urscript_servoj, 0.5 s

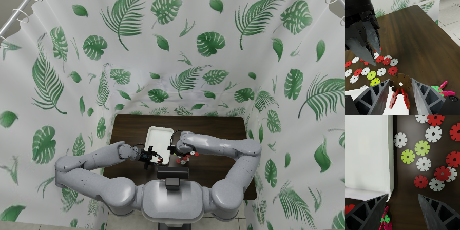R joints -20 -53 -8 -110 155 6 -64, 322 -2 101, 5 23 -97, -11 -97 -23, 41. L joints 16 -19 28 -109 -28 -18 -28, 275 93 115, 1 -81 -59, -95 17 -25, 31. Camera -122 -12 1320, 52 3 -85, 3 -100 -1
servoj([-0.3577, -0.9270, -0.1315, -1.9166, 2.7010, 0.0990, -1.1098]) # right
rq_move(123) # right
servoj([0.2756, -0.3365, 0.4955, -1.9023, -0.4840, -0.3107, -0.4962]) # left
rq_move(155) # left

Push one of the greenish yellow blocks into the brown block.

servoj([-0.3761, -1.0628, -0.0820, -1.6684, 2.7649, 0.0696, -1.2503]) # right
rq_move(124) # right
servoj([0.2886, -0.3264, 0.4820, -1.9134, 0.1451, -0.5328, -0.2380]) # left
rq_move(176) # left
